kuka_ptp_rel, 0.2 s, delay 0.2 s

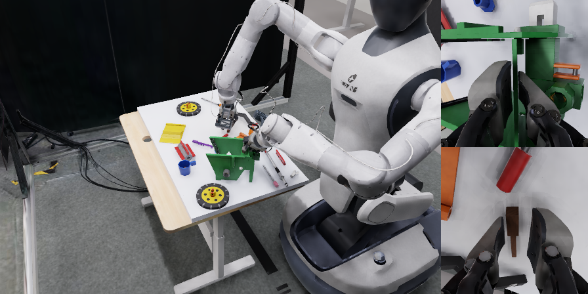R joints -141 49 72 -97 1 -21 14, 305 -483 22, -1 0 -100, 73 -68 -1, 21. L joints 31 -87 -5 -84 69 -34 -33, 355 -209 120, 11 -64 -76, -76 44 -48, 4. Camera 880 695 971, -32 -71 -63, -91 41 0

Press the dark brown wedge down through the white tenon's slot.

R: PTP_REL {A1 -0.33, A2 -0.55, A3 0.62, A4 0.20, A5 -0.38, A6 0.29, A7 0.47}
R: GRIP(0.0)
L: GRIP(0.0)
